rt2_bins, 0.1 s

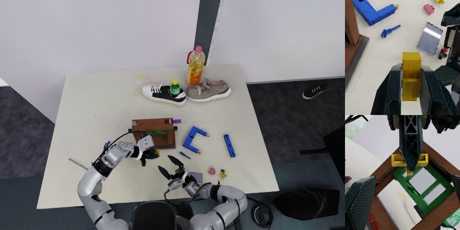R 269 -23 159, 64 73 26, 37 -58 73, 73. L 304 12 170, 6 -77 -63, -93 -27 24, 14. Camera 36 -40 1035, 47 -3 -88, -5 -100 1

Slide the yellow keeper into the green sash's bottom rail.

0 128 128 128 128 128 128 23 128 128 128 128 128 128 255
